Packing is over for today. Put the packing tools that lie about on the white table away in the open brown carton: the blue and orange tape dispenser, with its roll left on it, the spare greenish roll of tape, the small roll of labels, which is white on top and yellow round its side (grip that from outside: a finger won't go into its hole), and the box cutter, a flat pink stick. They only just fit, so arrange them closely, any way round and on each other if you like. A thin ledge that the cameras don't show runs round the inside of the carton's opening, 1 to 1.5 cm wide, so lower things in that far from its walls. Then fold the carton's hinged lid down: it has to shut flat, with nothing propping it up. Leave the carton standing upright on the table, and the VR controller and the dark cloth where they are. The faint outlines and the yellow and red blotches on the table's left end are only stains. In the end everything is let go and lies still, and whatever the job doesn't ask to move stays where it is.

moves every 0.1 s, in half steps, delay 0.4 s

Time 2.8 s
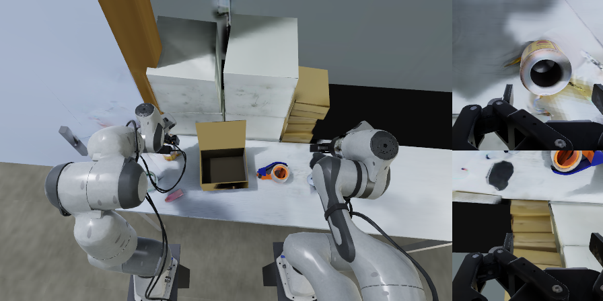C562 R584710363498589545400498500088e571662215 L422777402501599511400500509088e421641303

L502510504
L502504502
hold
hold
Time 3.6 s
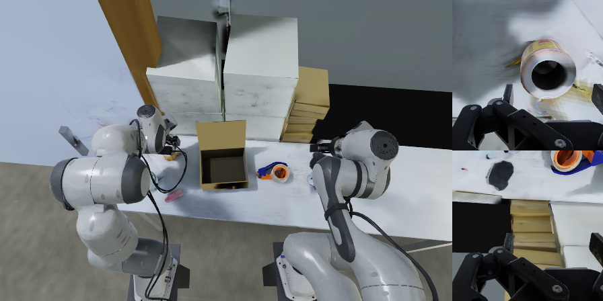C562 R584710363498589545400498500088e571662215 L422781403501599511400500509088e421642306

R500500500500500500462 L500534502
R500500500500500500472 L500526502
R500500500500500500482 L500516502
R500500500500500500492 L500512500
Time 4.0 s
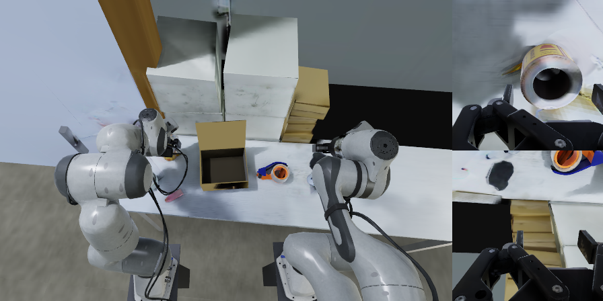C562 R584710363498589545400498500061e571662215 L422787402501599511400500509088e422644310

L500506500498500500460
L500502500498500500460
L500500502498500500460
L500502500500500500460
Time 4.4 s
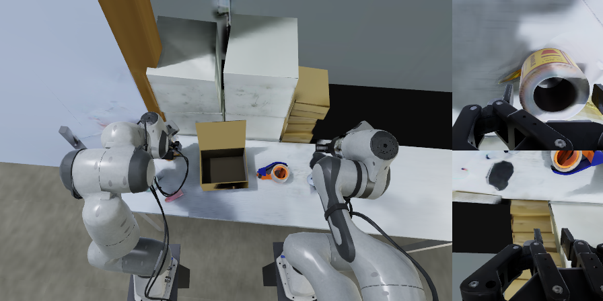C562 R584710363498589545400498500027e571662215 L422792403501599511400500509088e422646314

L500502500500500500460
L500502500500500500460
L500502500500500500460
L500500500500500500460
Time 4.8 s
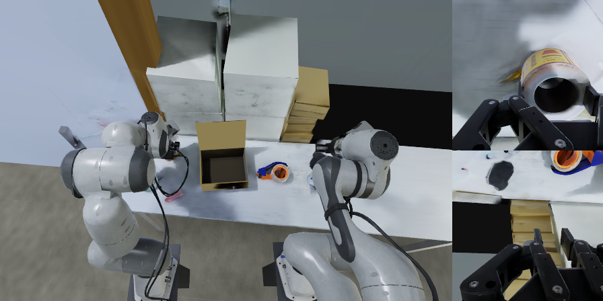C562 R584710363498589545400498500028e571662215 L422792403501599510400500509060e422647314

L500478500
L500456500
L500430498
L499422494
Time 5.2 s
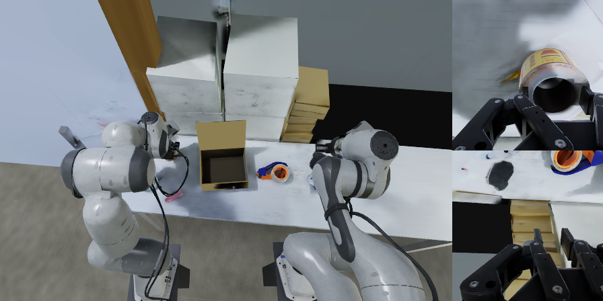C562 R584710363498589545400498500028e571662215 L422792403501599510400500509056e422646314

L503428494500498500490
L507430493
L509428493498496500490
L509424491
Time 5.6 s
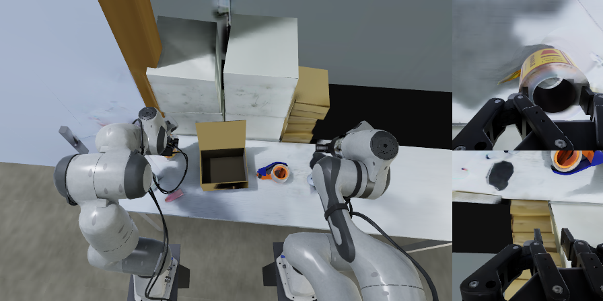C562 R584710363498589545400498500028e571662215 L423785403501599511400500509056e422644309

L506452495
R494512503 L513458490500496500490
R489522505 L521452488
R485530508498502500500 L528428483500496500490
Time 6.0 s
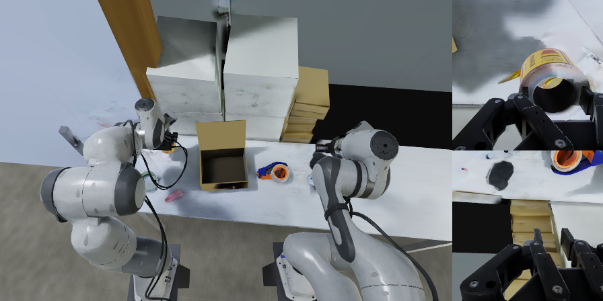C562 R584710363498589545400498500028e571662215 L424768402501599510400501507056e420639297

R477542511494504501500 L536436476
R469554514490504501500 L545454475500496502490
R479538510494502501500 L534478482
R481536510492504501500 L532486478
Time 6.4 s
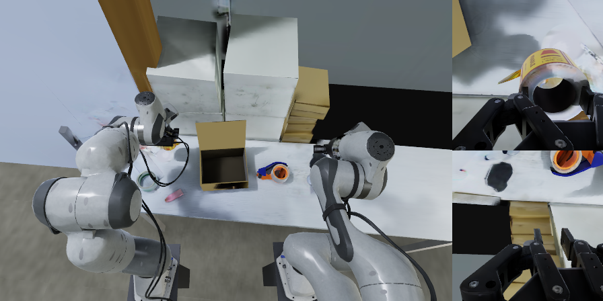C562 R583713364499590544400499500028e571661216 L428758400501599510400501505056e420637290

R475546507488506501500 L539494473500496500490
R463566514484506500500 L565494469
R466564520486506502500 L565492469500496500490
R470560515486506502500 L555496474
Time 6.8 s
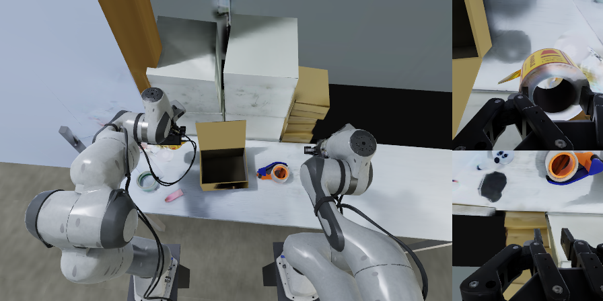C562 R578722366499592539400498502028e571656221 L436750396500599511400500503056e420636282

R467558514486506502500 L557496473500496500490
R465560514486506502500 L561496473
R468560516486506502500 L561494473500496500490
R468560516486508502500 L559494473
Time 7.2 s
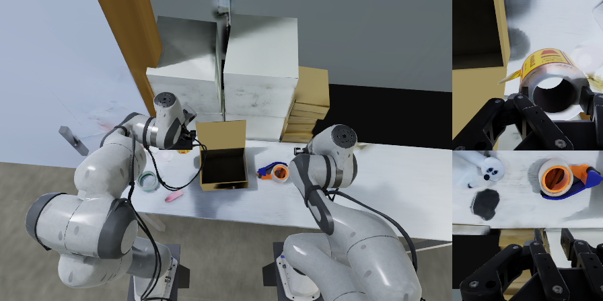C562 R572735368500596529400498507028e571648232 L448750391500599510400500500056e421636279

R468560516486508500500 L561494473500496500490
R467560514486506500500 L562496475
R469562514486506502500 L562498475500496500490
R469562514486506502500 L560506477
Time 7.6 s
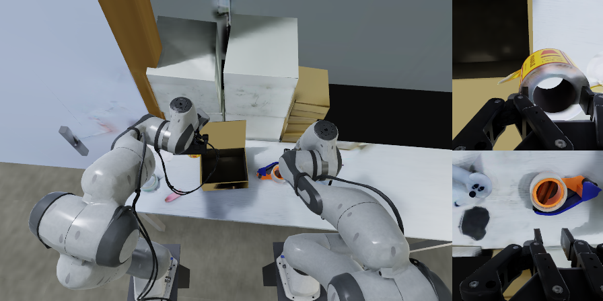C562 R566748370500598518401498511028e570641247 L461750385500599510400500498056e422636277

R471564513486506502500 L560512477500496500490
R481536510494504501500 L533508488
R487532510496502500500 L525512493
R486532504 L521518494
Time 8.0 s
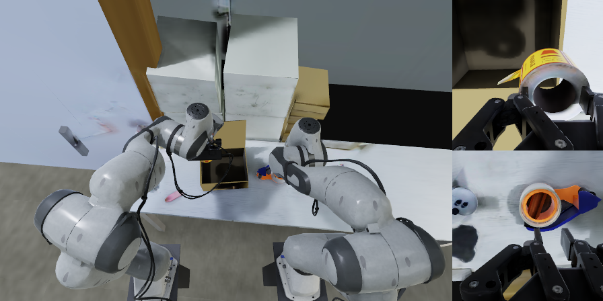C562 R559761372501600507401500516028e569636265 L474751380500599511400500496056e424636277

R484544504494502501500 L533524488
R491526507 L519512494
R497516506 L504508500
R496516502 L502512500
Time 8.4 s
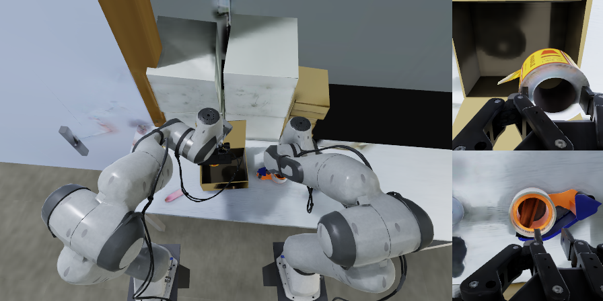C562 R555770374500600502402500519028e568635277 L482754377500599510400500494056e426636279

R496524500 L506518499
R496520502 L506514499
R498516502 L504508500
R498516502 L502508498
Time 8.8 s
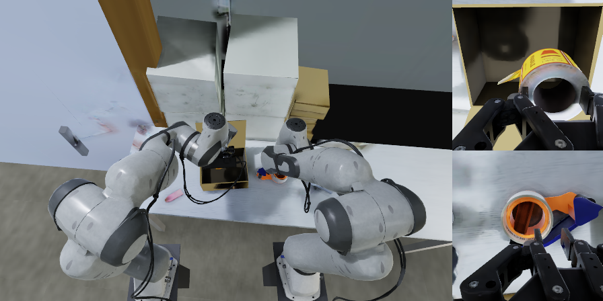C562 R554776374500600500402500519028e568636284 L485758376500599510400500494056e427636282

R496516502 L504510498
R496516502 L504510500
R498508502 L502504500
hold
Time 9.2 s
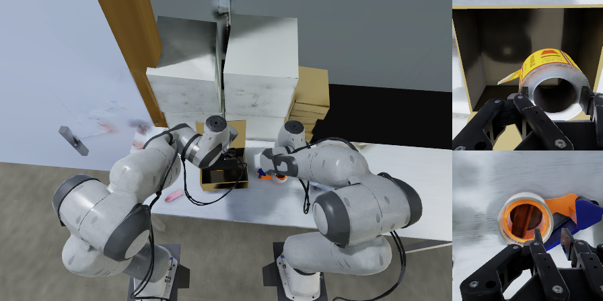C562 R553779375500600500402500519028e568636288 L486761375500599510400500494056e428637284

L500496500
L500496500
L500496500
L498496500
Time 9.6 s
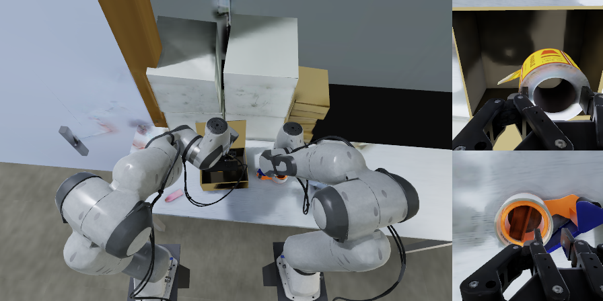C562 R552782375500600500402500519028e568637291 L487763375500599510400500494056e429637285

hold
hold
hold
hold
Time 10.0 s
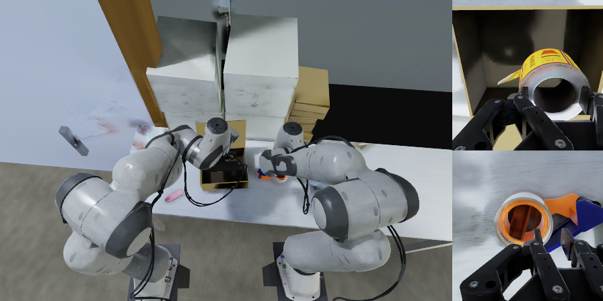C562 R552782375500600500402500519028e568637291 L487763375500599511400500494056e429637285

L499514512
L497530527
L498548538
L499556540
L501558530
L501560524
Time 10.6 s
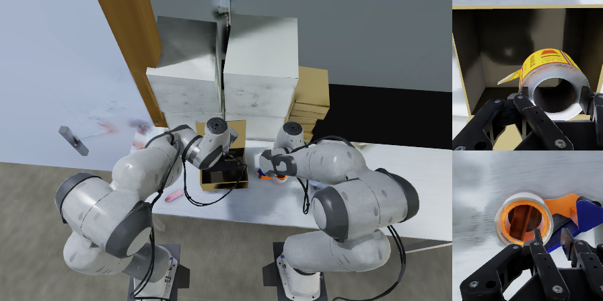C562 R553782375500600500402500519028e568637291 L486764376499599511400500494056e429637287

L500558522
L500548522
L502538520
L502530514
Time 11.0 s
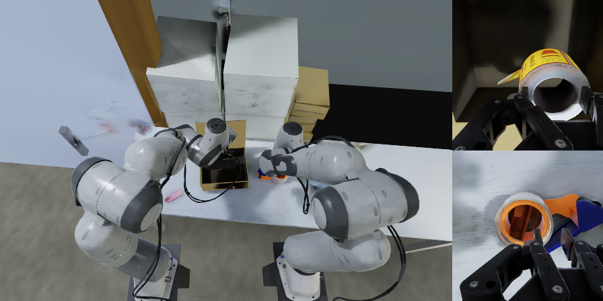C562 R553782375500600500402500519028e568637291 L486776383499599510400500494056e433641298

L501526512
L503516508
L503514508
L502514504
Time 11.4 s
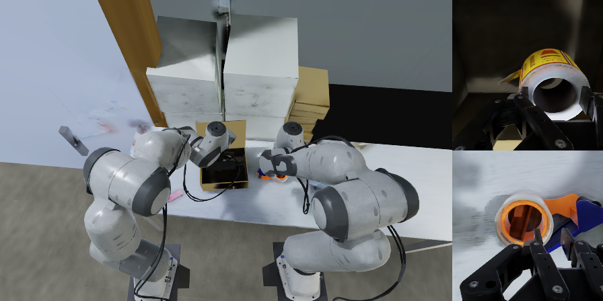C562 R553782375500600500402500519028e568637291 L485785386499599510400500494056e435644307

L500518504
L502516504
L503514506
L503514506
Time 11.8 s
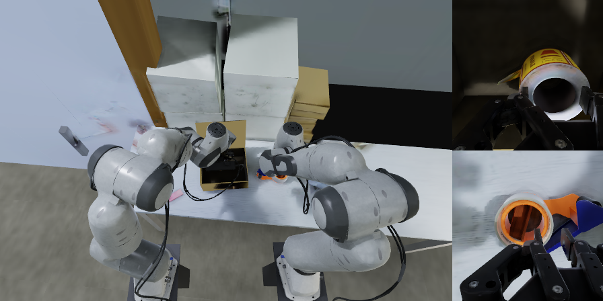C562 R553782375500600500402500519028e568637291 L485789387499599510400500494056e436646310

L502510504500498500514
L502504502500498500511
L502502502500500500511
hold
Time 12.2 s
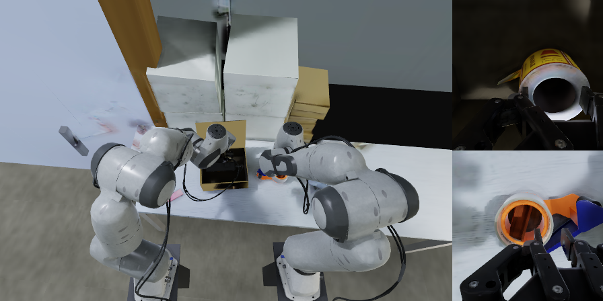C562 R553782375500600500402500519028e568637291 L485792387499599510400500494056e437647312

hold
hold
hold
hold
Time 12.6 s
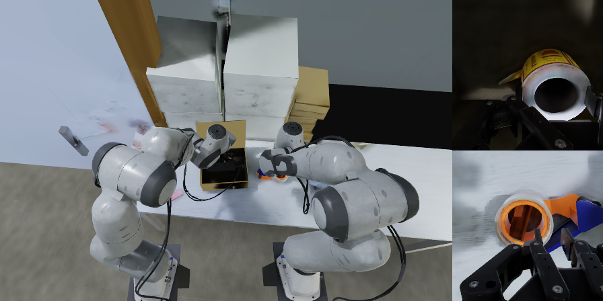C562 R553782375500600500402500519028e568637291 L485792388499599511400500493067e437648313

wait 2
R498520500 L500476500
R496538500 L500452500
R496546502 L500430496
R498540504 L497428494498502500500
R500532504 L497430494
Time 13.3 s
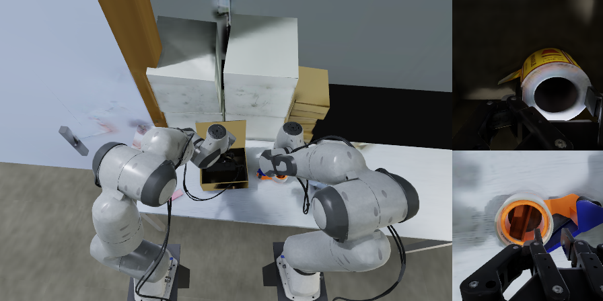C562 R553782375500600500402500519028e568637292 L485792388499599511400500494067e437647312

R500522502 L498456496498502500500
R500520502 L495454492498510500482
R500518504 L493446493498518500482
R500524502 L487424493498520500486
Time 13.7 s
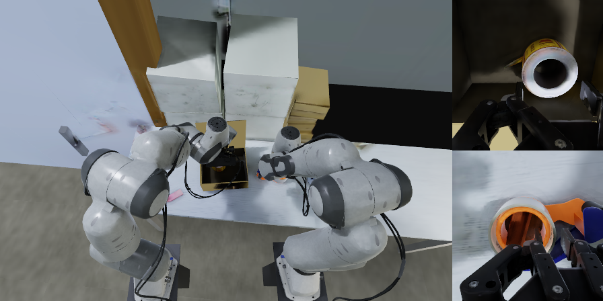C562 R552790375500600499402500519028e568639298 L486779388499599511400500494067e434643304

R500518504 L493448491498512500500
R500510504 L484464486498514498500
R500508502 L470462483498522500500
R500510500 L466452482498516500500
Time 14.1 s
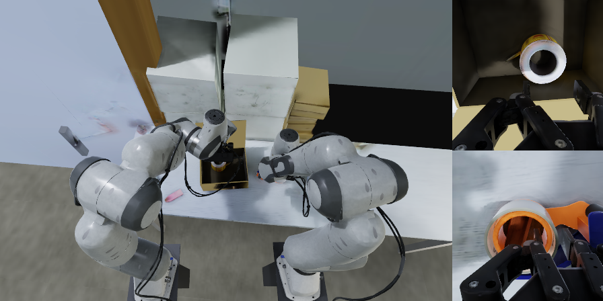C562 R552794374500600499402500519028e568640302 L484767388500600510400499504051e431640297

R500508502500500500473 L459470472498516500500
R500504502500500500473 L448498470496522500500
R500502502500500500475 L434504465498524500500
R500502502500500500485 L438496465498524500500
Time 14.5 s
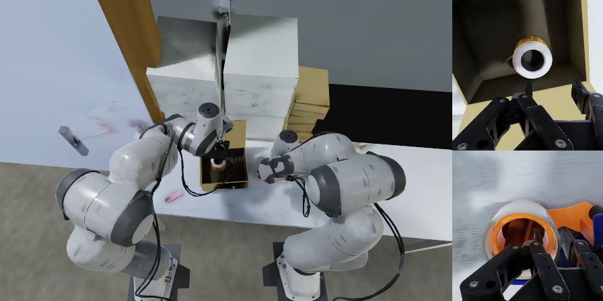C562 R552796375500600499402500519028e568641305 L480757386500600509401499517048e428637288

R500502500500500500486 L441500462498524498500
R500502500500500500486 L438502465498524498500
R500480500500500500486 L438502465498524500500
R500458500 L439504463498524500500
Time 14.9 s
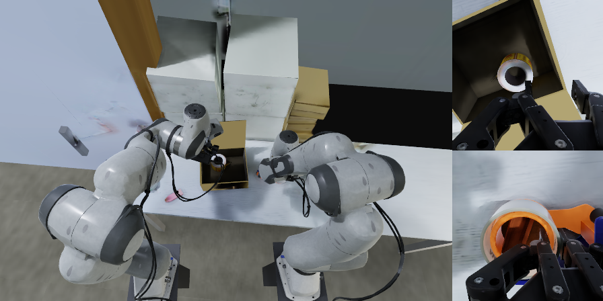C562 R552796375500600500402500519014e568641305 L468755380500600507406498533048e424636279

R496432500 L448506466498520500500
R492422497500496500490 L454508471500516500500
R489428495500494500490 L463508474500516500500
R481432496500492500490 L465510474498516500500
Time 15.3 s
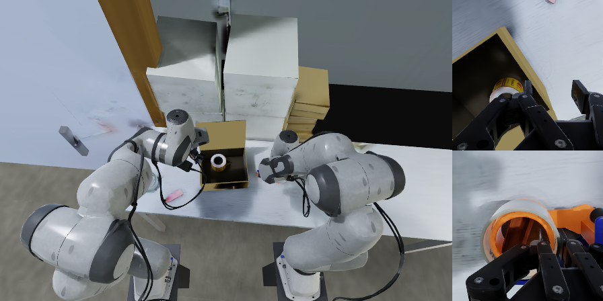C562 R552795375500600499402500519014e568641303 L456756372501600504413499550048e420635270

R473434497500492502490 L463514472498516500500
R469432495500492502490 L464514470500516500500
R461440492500492500490 L462522464500518500500
R449450492500492500490 L461532460498520500500
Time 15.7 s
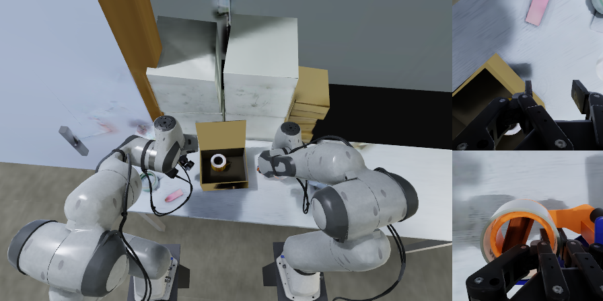C562 R551780375501600500401501516014e567637289 L446757367501600503421499561048e417636263

R459472497 L477524472500514500500
R461482496498496502490 L485528476500514500500
R451486495500494500490 L486540465498520500500
R429488492500492500490 L486554461498520498500
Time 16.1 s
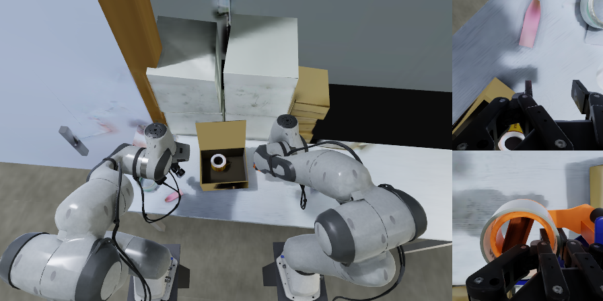C562 R543768374501600500401501510014e567636279 L438761360500600501430499571048e415637259

R431494492500492500490 L488554469502516498500
R437498497498492500490 L493548477500510500500
R433496497500494500490 L496546478500508500500
R431496494500494500490 L496540486
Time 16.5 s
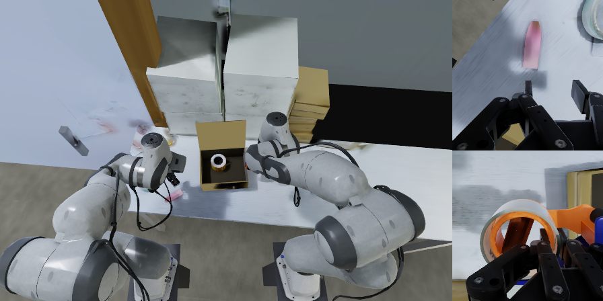C562 R535764373500600500400500506014e566636278 L435767354500600500438500579048e414637257

R435498493500492500490 L497536488
R437498497500492500490 L499532490
R437498497 L499528494
R463498496500498500490 L500516498
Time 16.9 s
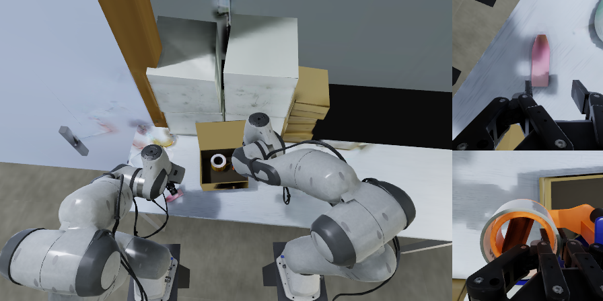C562 R519764372500600500400500500014e564636281 L433779348500600499446501584048e414636263

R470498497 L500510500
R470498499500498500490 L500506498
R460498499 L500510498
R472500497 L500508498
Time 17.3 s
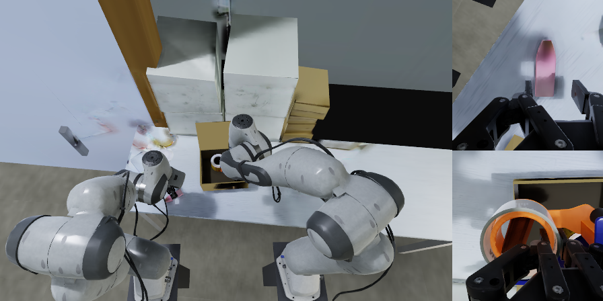C562 R506764370500600500400500495014e561637285 L432785347500600500446500584048e416636269

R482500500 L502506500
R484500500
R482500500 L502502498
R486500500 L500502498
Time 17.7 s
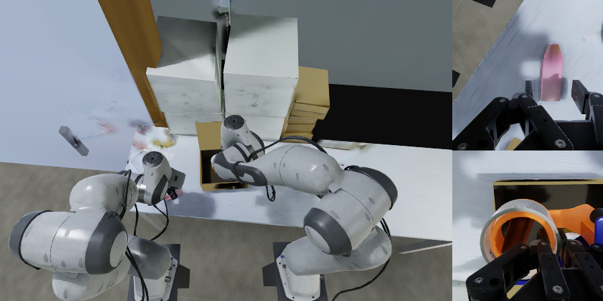C562 R499765370500600500400500494014e560637288 L432786347500600500446500584048e416635271

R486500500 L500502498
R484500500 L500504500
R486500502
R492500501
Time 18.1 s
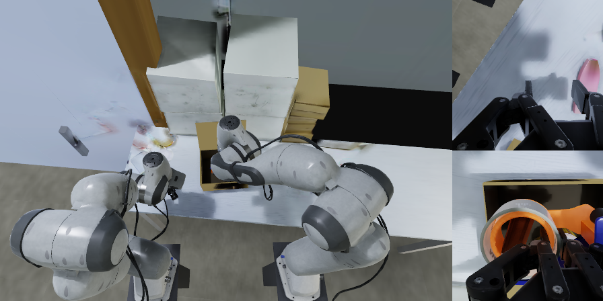C562 R496765369500600499400500494014e559638290 L432787346500600500446500584048e416635272

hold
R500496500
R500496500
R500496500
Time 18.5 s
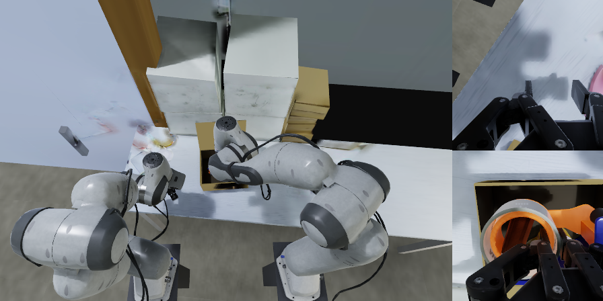C562 R494766369500600499400500494014e558638291 L432787346500600500446500584048e416635273

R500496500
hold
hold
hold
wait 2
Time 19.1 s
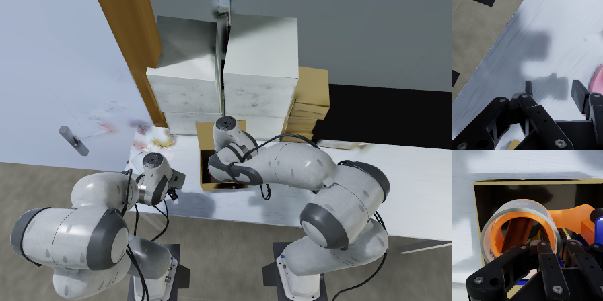C562 R494766369500600500400500494014e558638292 L432787346500600500446500584048e416635273

R500520498500496500490
R502540498500492500490
R498564500500492500490
R498572504500494500490
R499566506502496500490
R498558504
R498548502
R496544502
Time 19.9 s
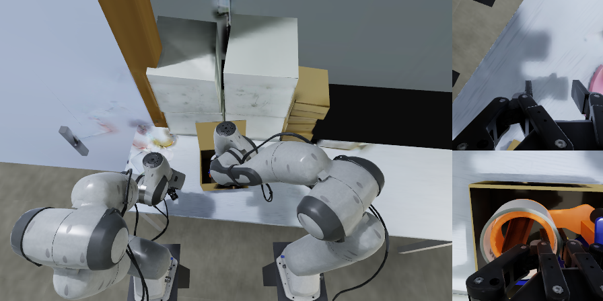C562 R494775368501600499401501489014e557640297 L432787346500600500446500584048e416635273

R498536504
R498528502
R498518502
R498516502
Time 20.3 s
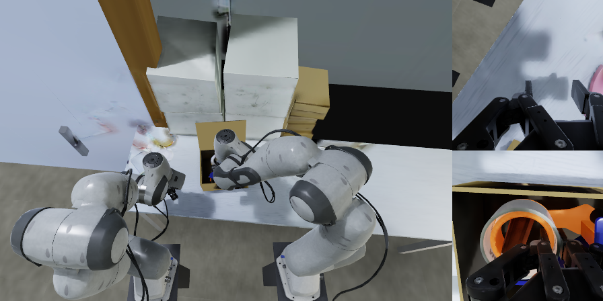C562 R494786369501600500401501488014e555643305 L432787346500600500446500584048e416635273

R498516502
R498518502
R498518502
R498516502
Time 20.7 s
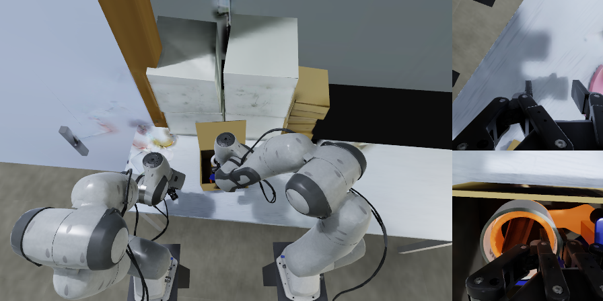C562 R494791369501600500401501488014e553645310 L432787346500600500446500584048e416635273

R496514502
R498510502500500502514
R498506502500500500511
R500504502500500500511
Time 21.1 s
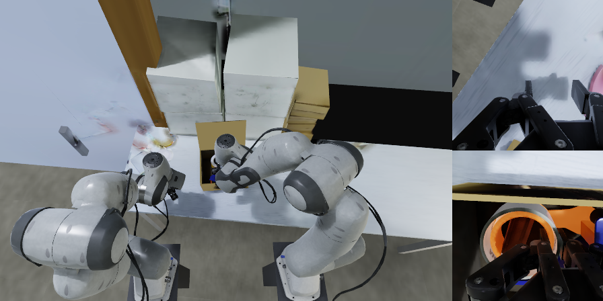C562 R494794369501600500401501488014e553646312 L432787346500600500446500584048e416635273

hold
hold
hold
hold
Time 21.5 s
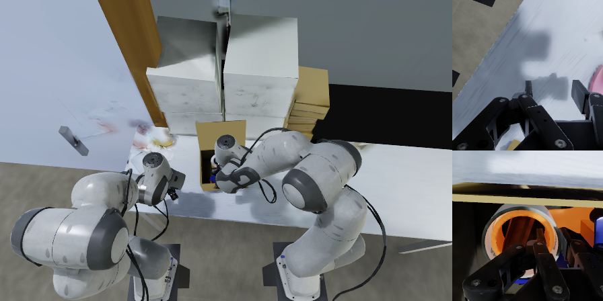C562 R494795369500600500401500488024e552647313 L432787346500600500446500584048e416635273

hold
hold
hold
hold
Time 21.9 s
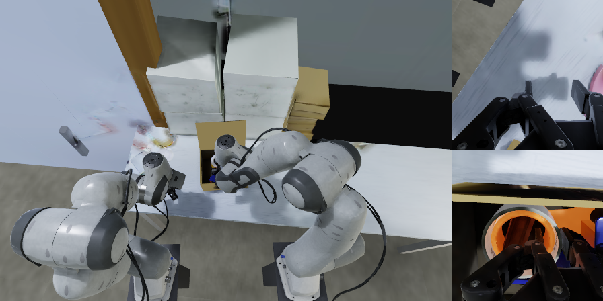C562 R494796369501600500401501488025e552647313 L432787346500600500446500584048e416635273

L499500506
L498500514
L493500541500504500500
L489500560
L487500564500504500500
L494500535
L497498525
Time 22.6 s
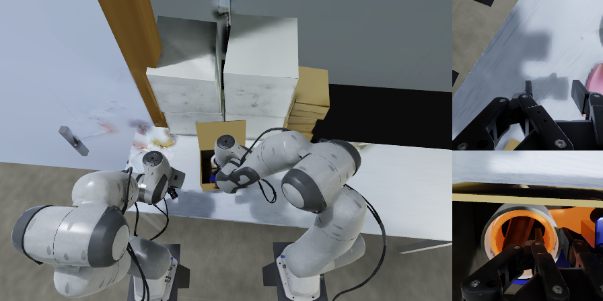C562 R494796369501600500401501488025e552647313 L432787349500600500447500585048e417635275

L495498525
L493500531
L497502525
L498500518
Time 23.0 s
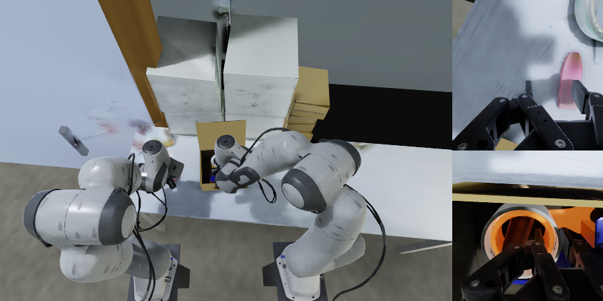C562 R494796369501600500401501488025e552647313 L429787359500600500449500586048e418636284

L498500514
L498500514
L500500514500502500500
L500498514
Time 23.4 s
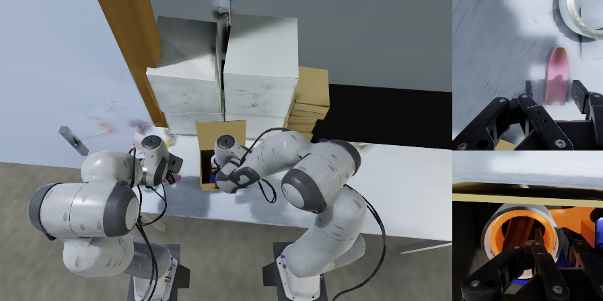C562 R494796369501600500401501488025e552647313 L428787365500600500449500586048e419637288

L499500510
L499500506
hold
hold
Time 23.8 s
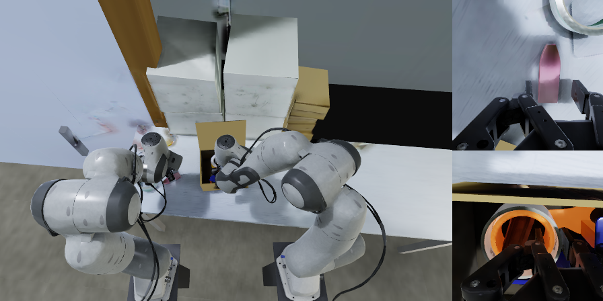C562 R494796369501600500401501488025e552647313 L428787368500600500450500586048e420637290

hold
hold
R500476500 L502516498
R500452500 L502532498
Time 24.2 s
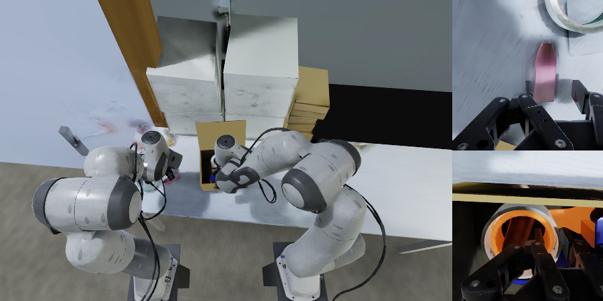C562 R494796369501600500401501488025e552647313 L427787369500600500450500586048e420637291

R502428496 L502540500
R505424493 L504532502
R505428493 L502526502
R506456495 L502516502
R517460494498500500540 L500516502
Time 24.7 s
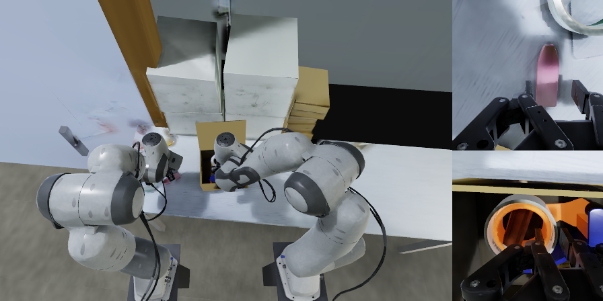C562 R493789370500600501401501488025e553645309 L427791368500600500450500586048e421638294

R532454496498500500540 L502514502
R542438497498500500540 L502518502
R547448493498500500540 L502516502
R556466494498498500540 L500510502
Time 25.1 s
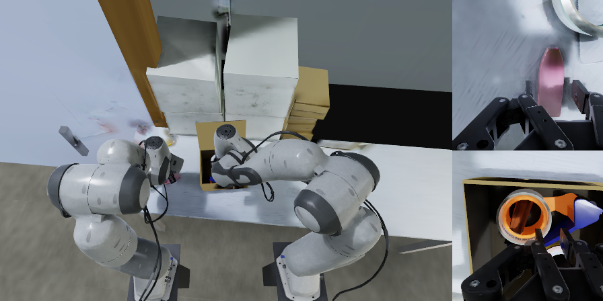C562 R494777369501600501401501488026e557640298 L427796368500600500450500586048e423640301

R540484498500498500533 L500504502
R540482494500500502524 L500502502500500500460
R551482492498500502514 L500502502500500500460
R576478495498500500505 L500502500500500500460
